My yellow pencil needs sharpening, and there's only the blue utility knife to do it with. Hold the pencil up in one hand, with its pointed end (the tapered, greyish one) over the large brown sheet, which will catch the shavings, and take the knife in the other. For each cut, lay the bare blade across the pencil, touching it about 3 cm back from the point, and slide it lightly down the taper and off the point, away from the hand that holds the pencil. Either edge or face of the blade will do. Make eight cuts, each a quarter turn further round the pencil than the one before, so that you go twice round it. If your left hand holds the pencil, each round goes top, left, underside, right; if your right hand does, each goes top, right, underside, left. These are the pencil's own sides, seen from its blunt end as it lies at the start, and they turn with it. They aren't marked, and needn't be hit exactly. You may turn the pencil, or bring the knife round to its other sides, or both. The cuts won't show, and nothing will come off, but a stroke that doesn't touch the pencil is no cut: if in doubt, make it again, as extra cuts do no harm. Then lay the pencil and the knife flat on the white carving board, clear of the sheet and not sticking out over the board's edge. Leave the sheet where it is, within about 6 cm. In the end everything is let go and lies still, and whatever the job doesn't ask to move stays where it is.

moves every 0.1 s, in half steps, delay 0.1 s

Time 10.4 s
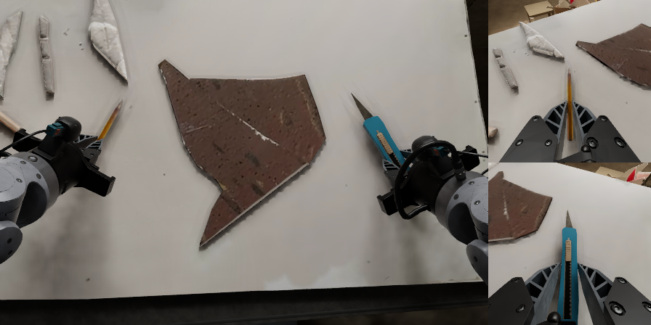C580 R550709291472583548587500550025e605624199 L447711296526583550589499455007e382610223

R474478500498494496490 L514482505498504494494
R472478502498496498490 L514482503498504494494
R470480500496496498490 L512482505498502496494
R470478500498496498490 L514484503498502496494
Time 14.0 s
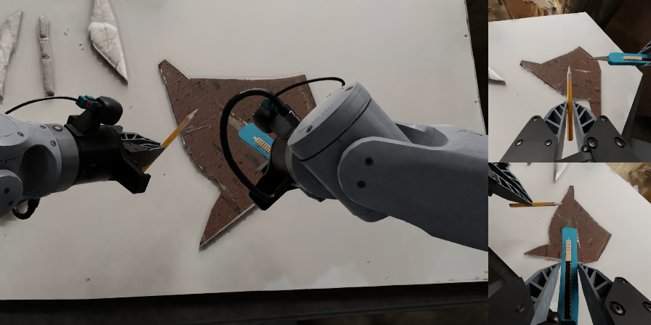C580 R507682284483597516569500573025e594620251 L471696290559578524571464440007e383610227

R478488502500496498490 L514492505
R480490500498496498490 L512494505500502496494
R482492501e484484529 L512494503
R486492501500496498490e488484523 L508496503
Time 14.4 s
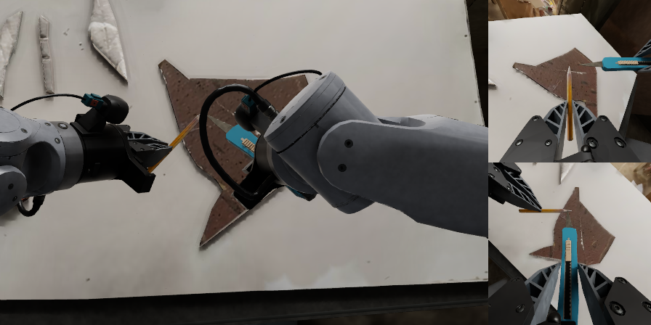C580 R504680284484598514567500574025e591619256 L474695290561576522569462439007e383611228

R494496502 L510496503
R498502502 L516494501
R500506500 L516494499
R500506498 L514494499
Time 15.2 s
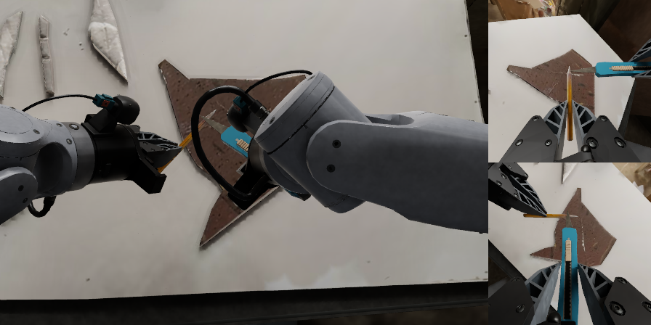C580 R503681284484598514566500575025e590619257 L477694289561576523570463439007e384612229

L510496499
R502504498 L510496499
R500504498 L510496499
R502506498 L512496499
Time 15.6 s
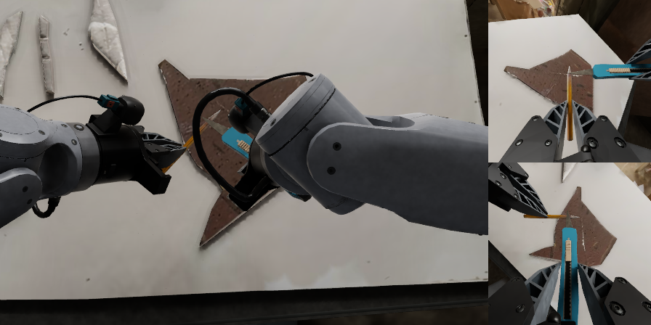C580 R503682284484598514566500575025e590619257 L478694289561576523569463439007e384612229

R502506498 L510496499
R502506498 L510496497
R502506498 L510496497
R502506498 L512496499
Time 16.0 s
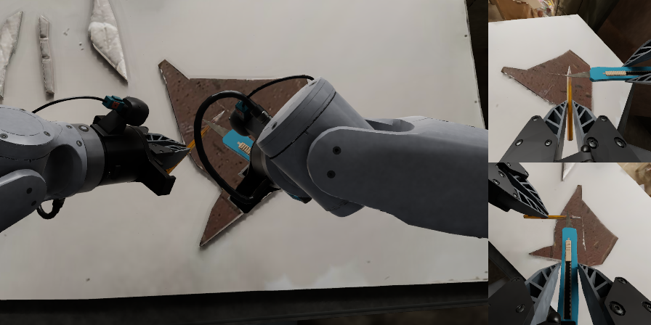C580 R504683283484598514566500575025e591620256 L480694289561576523570463439007e385613230

L508498501
L506498500
hold
hold
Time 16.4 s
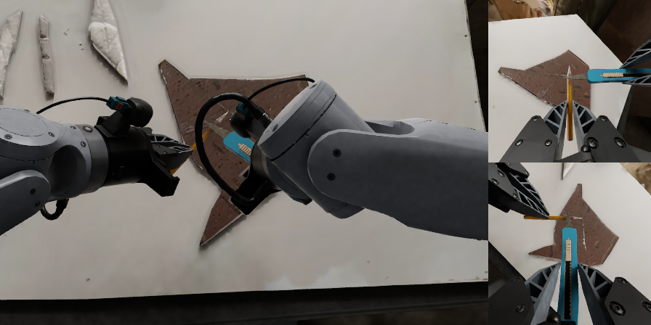C580 R504683283484598514566500575025e591620256 L480694289561576523569462439007e385613230

R498502502
R496504504
R496502502
R494502502
R494504502
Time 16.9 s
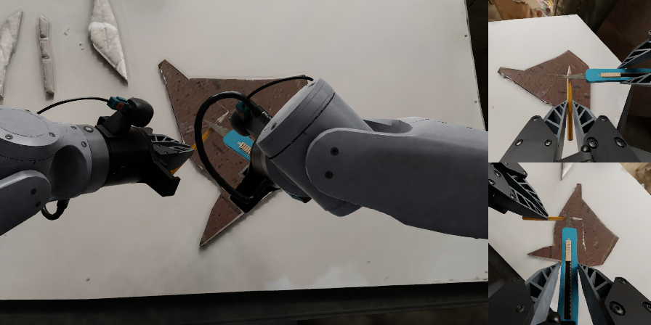C580 R503684284485598514566499575025e590620256 L481694288561576523569462439007e385614230

R494504502
R498504498498500500490
hold
R498502498
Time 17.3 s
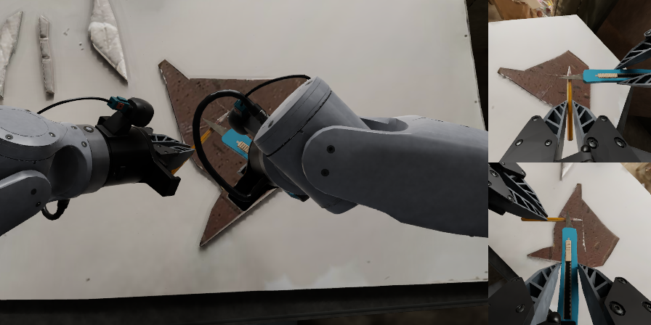C580 R503685284485598514566500575025e590621256 L481694289561576523569462439007e385614230

R498504498
R498504496
R500504496498500498490
R500500500500500500490
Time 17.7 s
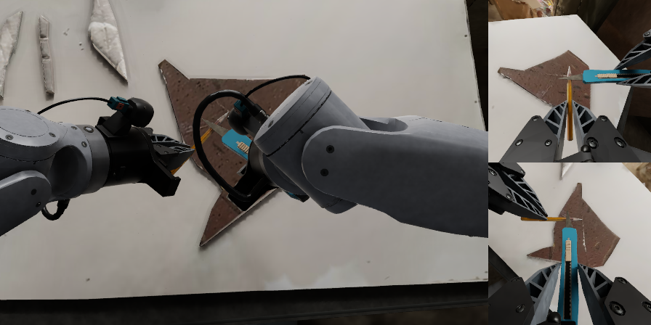C580 R503685284485598514566500575025e590621256 L481694288561576523569462439007e385614230

hold
hold
hold
hold
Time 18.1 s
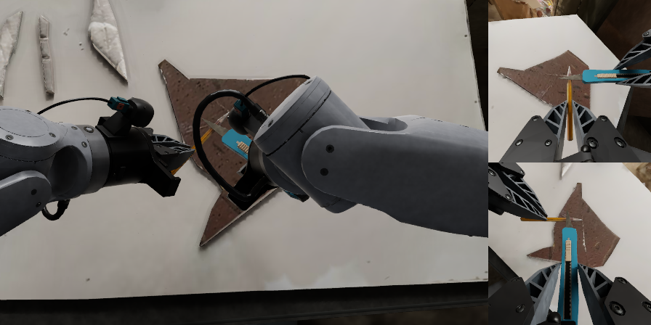C580 R503685284485598514566500575025e590621256 L481694288561576523569462439007e385614230

R502502498 L500498502498500500494
R504504496 L500496502
R508504501 L500498504
R510504505 L500498504
R513506511 L498498504
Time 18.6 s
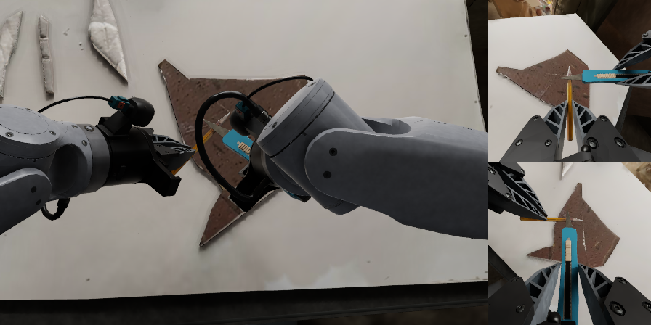C580 R504685284484598514566500575025e591620256 L481694288561576522569461439007e385614230

R517506515 L498500504
R521506518 L498500504
R521508518 L498500504
R525510520
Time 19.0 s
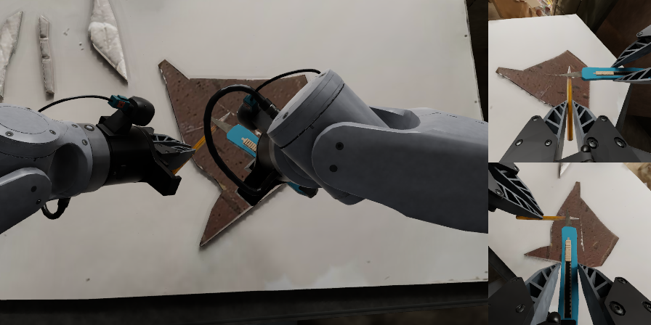C580 R505686286483598513565501576025e592618256 L481693289562576522569461439007e385614230

R528510522
R521508516
R521508518
R519504519
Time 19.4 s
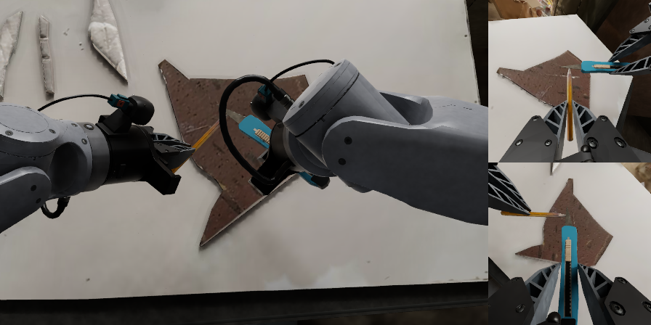C580 R510688289484598514566500575025e595615255 L481693289561576522569462439008e385614230

R519500519
R513508511509500509490 L500494500493500489494
R510520501517500517490 L500486498483500481494
R511522485509502515490e531524440 L494492504487498487494
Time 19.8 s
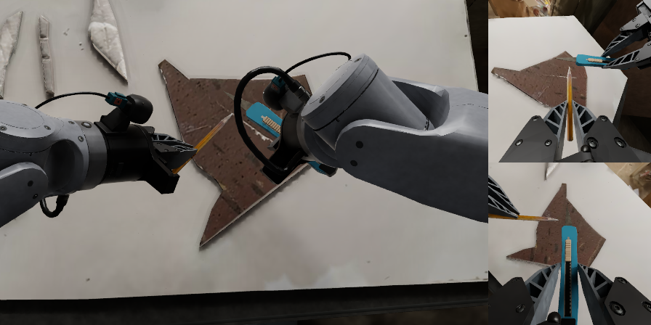C580 R512689293477595521566499576025e598614251 L482692288567572517566453441008e385613230

R505520480511502517490e527524436 L494490504485500485494
R492520477518502523490 L498484500480500478494
R498518474509500515490 L496492506487498487494
R496514478509500515490 L500490504485500485494
